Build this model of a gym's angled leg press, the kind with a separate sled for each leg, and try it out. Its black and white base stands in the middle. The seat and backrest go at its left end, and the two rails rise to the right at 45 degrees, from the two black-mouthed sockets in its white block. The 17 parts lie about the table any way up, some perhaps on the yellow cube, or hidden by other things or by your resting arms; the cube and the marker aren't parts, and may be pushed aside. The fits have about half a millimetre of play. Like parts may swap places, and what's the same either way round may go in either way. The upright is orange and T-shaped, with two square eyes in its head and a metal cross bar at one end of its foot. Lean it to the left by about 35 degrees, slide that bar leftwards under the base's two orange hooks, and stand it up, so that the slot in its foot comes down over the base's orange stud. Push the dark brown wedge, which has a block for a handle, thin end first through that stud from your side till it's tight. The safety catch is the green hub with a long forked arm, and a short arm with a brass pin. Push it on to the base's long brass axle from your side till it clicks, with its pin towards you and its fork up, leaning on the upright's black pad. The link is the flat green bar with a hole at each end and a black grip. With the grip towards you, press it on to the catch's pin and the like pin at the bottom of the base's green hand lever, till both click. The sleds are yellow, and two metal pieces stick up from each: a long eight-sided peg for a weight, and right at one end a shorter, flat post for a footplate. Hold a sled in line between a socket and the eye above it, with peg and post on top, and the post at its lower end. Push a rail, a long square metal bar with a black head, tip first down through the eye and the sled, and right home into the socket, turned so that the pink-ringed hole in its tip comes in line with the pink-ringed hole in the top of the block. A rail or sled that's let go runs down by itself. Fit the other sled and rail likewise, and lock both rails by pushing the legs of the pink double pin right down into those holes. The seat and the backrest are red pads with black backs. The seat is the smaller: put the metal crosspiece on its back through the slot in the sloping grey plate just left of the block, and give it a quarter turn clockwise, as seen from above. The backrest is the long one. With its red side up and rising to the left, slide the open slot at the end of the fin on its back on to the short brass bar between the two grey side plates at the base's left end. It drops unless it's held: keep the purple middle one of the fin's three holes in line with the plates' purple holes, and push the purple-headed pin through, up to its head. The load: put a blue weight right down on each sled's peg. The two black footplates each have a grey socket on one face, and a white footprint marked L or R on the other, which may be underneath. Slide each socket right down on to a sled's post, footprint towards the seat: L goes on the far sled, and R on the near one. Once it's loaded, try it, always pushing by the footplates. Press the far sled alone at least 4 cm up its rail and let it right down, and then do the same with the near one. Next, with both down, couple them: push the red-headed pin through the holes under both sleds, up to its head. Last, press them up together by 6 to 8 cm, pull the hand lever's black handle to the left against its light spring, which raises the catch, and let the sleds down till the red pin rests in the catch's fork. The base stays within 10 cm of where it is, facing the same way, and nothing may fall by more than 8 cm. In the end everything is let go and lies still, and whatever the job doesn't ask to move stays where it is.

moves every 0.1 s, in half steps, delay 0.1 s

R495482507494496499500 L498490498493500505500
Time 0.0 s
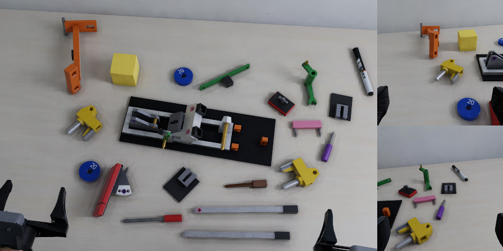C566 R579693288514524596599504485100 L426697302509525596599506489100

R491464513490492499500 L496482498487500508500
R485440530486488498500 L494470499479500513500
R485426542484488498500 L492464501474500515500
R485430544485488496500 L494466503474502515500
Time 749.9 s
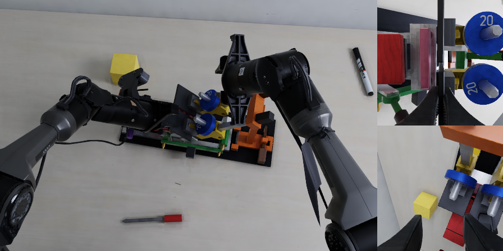C566 R517682351467586540499542409039 L493708342572568515570429488005

R532470498512500501500 L491496509504498502495
R550450496518500502500 L491496509504498502514
R558428493525500503500 L493496507504498502510
R542440495521500504500 L495496507502498502506
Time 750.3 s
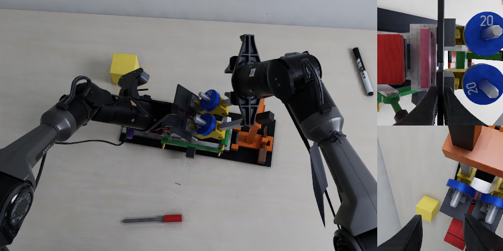C566 R523680351468584543500546411039 L493708342571568516570430488011

R534448494518500502500 L480482498
R531452490518500502500 L463466492
R529458491516500502500 L459458495502504502500
R525460493514500502500 L458456501502506502500
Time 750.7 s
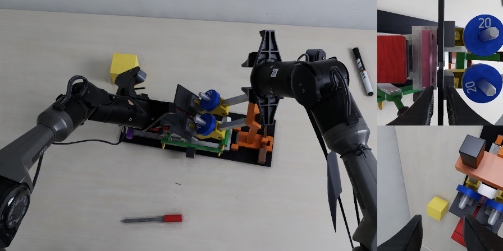C566 R530673350469580551500553415039 L491706342571568517570430488014

R512470497510500503500 L477468525504506500500
R504478498506498503500 L493474543505504495500
R498484498504498504500 L499482542505502495500
R498484498504500504500 L502498536500502496505
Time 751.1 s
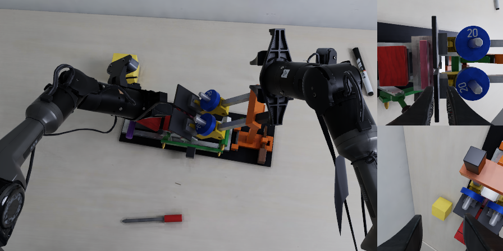C566 R533671349469579553500556417039 L489701346572567517569429485014

R498486496 L504504532497500494505
R496484498 L503502526497500494500
R496484498 L503502524499500494500
R496484498 L503500522499500494500
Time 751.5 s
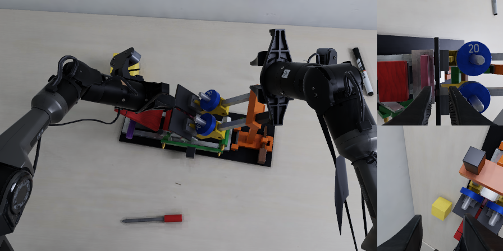C566 R533671349469579553500556417039 L490702351574566516567428486018

R496484498504500504500 L500500520499500494500
R496484498504500504500 L500498514
R496484498504500504500 L498498514499500494500
R496484498 L500498516499500494500
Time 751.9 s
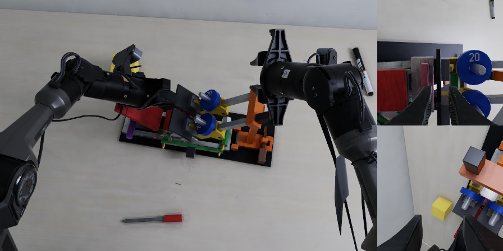C566 R533671349469579553500556417039 L491703353575564516566426487018

R496484498504500504500 L500498518499500494500
R496486498 L497498512
R498490498 L497496506
R498492500 L495494505
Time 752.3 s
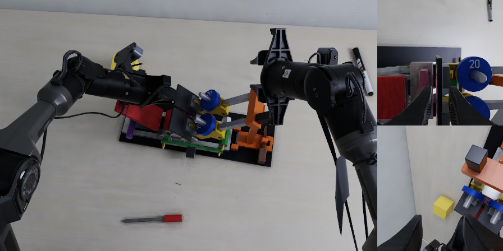C566 R533670349468578554500557418039 L492704355577562516564424488018

R498494500 L494494503
R498494500 L494494503
R498494500 L494494503
R498494500 L494494503
R498494500 L494494503
R498494500 L496494502
R498494500 L498496502
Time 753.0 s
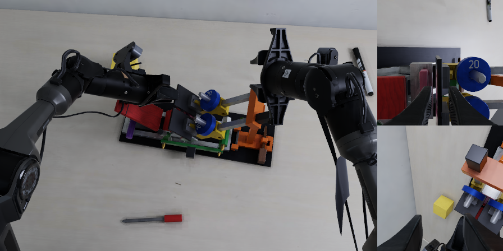C566 R532669349468578554500557418039 L491704356577562516564424488018

R498496500
R498494500
R500496500
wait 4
L510510501496504500500
L520518502492508501500
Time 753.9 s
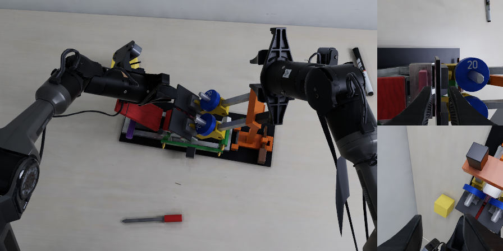C566 R532669349467577555499558418039 L491703356577562516563424488018

L526522499488512501500
L524524497486512504500
L521518493490510503500
L517516492494506503500
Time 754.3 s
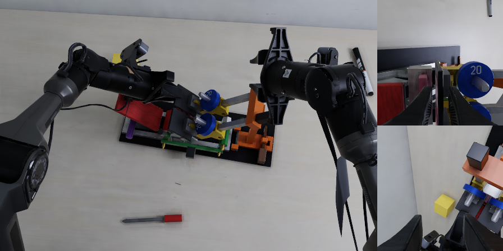C566 R532669349467577555499558418039 L494706357578562509563423488018

L515514494
L517514494
L518514496
L518514498
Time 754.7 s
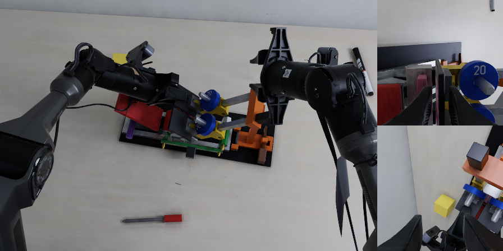C566 R532669349467577555499558418039 L496708356578563506563423488018

L514510502
L511506505
L507502505
L504500504
